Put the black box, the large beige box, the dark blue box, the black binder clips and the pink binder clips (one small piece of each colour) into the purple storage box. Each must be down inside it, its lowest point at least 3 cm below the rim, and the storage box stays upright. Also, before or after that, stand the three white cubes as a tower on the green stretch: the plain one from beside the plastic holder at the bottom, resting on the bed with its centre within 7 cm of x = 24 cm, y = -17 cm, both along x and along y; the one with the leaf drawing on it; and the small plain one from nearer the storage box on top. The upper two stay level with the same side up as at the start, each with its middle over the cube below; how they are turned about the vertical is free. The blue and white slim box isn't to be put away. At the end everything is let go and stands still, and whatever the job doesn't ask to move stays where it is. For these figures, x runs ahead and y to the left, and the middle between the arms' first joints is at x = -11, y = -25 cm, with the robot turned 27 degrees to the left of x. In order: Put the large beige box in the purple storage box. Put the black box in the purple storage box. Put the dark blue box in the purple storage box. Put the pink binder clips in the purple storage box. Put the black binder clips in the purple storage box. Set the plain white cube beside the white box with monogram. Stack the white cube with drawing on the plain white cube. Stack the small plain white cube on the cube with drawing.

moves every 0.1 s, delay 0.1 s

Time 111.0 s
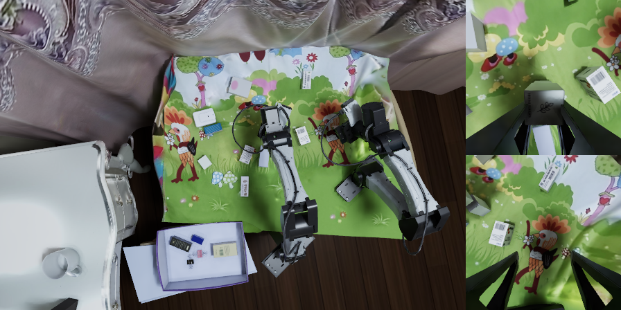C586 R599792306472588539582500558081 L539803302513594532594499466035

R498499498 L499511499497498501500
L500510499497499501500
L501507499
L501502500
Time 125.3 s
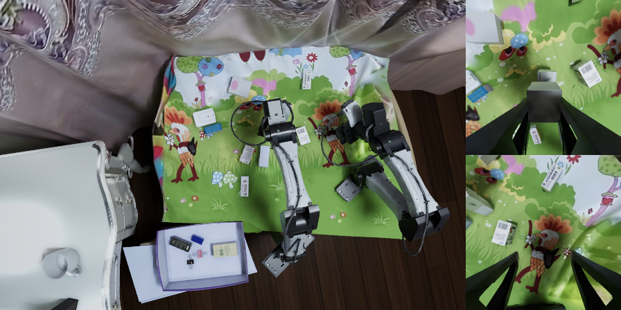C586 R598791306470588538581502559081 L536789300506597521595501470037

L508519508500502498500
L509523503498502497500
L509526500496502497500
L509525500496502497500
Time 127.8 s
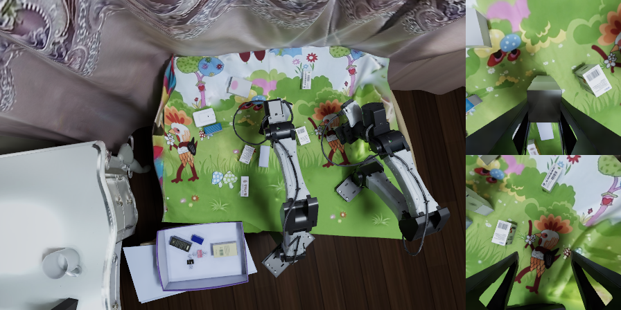C586 R598791306470588538581502559081 L538798302508597522594499467046

L500501500500500500529
L500499500500500500509
hold
hold
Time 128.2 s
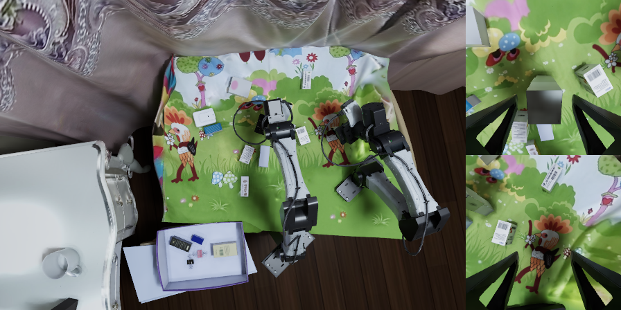C586 R598791306470588538581502559081 L538799302508597521594499467084

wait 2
L499491502
L499483503
L498474508
L498469513503500501500
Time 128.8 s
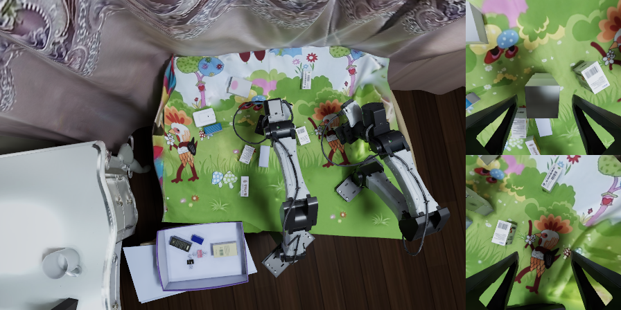C586 R598791306470588538581502559081 L539797301509598519594498467084

L498465510503500501500
L499463507
L500460499503500501500
L500459493504500501500
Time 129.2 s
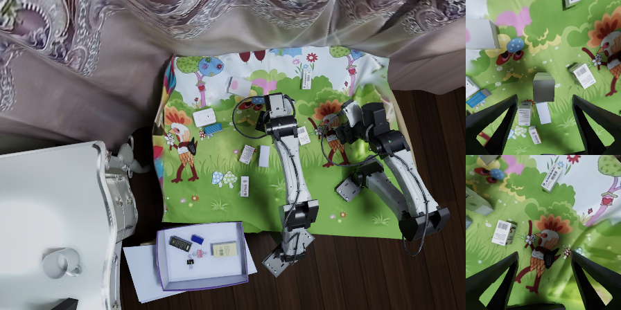C586 R598791306470588538581502559081 L538786302509598519594498467084

L502462482503500501500
L503459475505500501500
L503455471506500501500
L503459468505500501500
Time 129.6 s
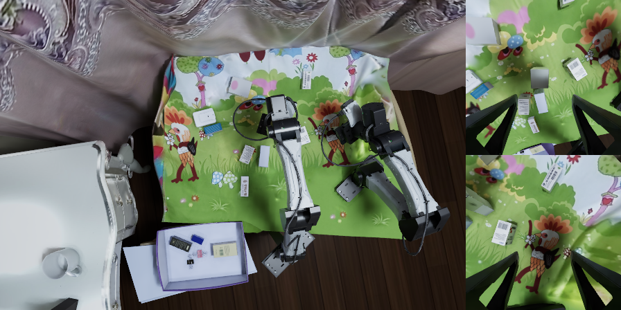C586 R598791306470588538581502559081 L539779297509598518594497467084

L501474478504500501500
L500486487
L499492493
L498492495
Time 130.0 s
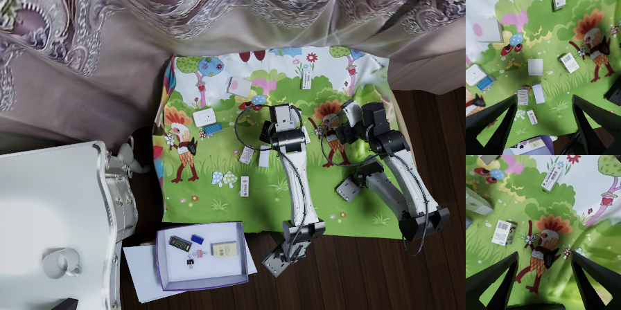C586 R598791306470588538581502559081 L540773291509598520594498467084

L498491496
L498491496
L499491496
L499493497
L499496498
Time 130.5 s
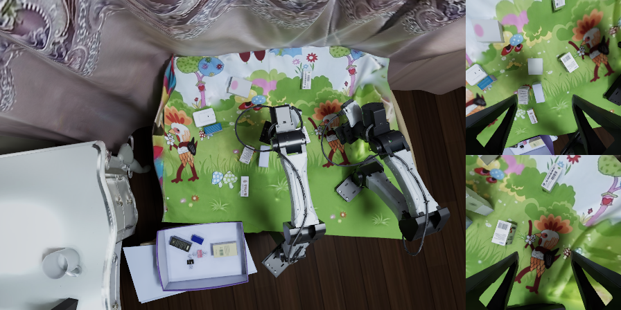C586 R598791306470588538581502559081 L540771291508597521594499467084

hold
hold
hold
hold
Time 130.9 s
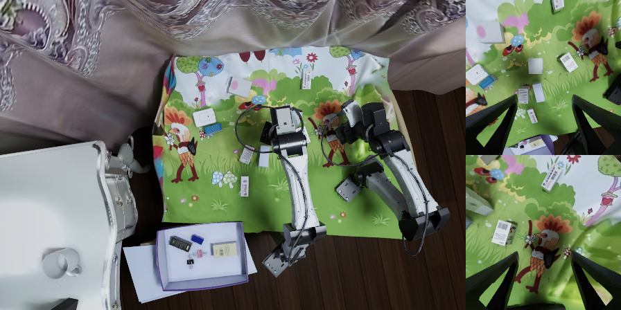C586 R598791306470588538581502559081 L540770290508597522594499467084

hold
hold
hold
hold
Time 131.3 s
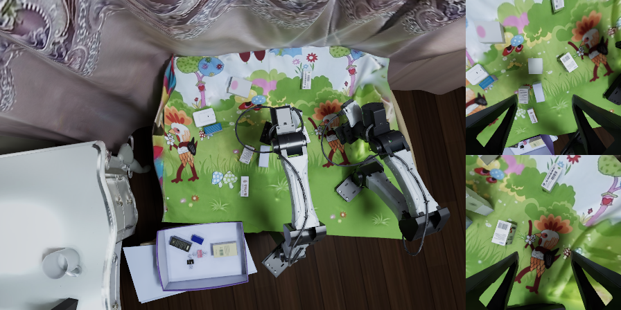C586 R598791306470588538581502559081 L540770290508597522594499467084

hold
hold
hold
hold
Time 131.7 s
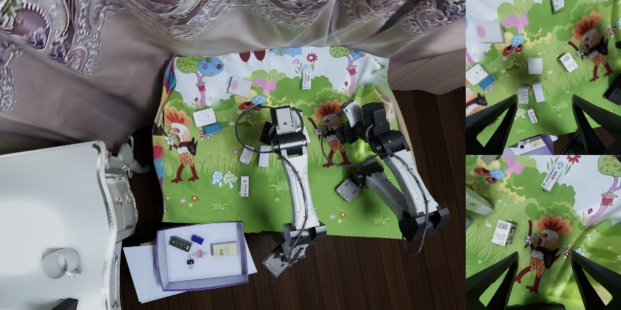C586 R598791306470588538581502559081 L540770290508597522594499467084

hold
hold
hold
hold
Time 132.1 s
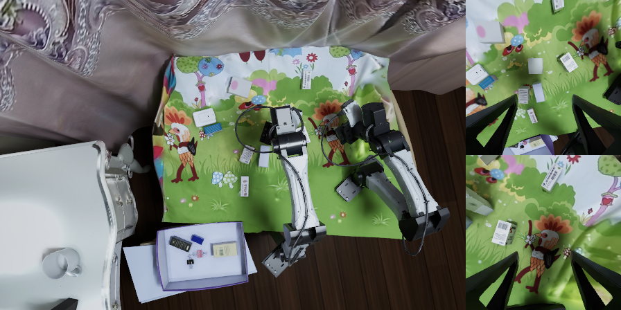C586 R598791306470588538581502559081 L540770290508597522594499467084

done
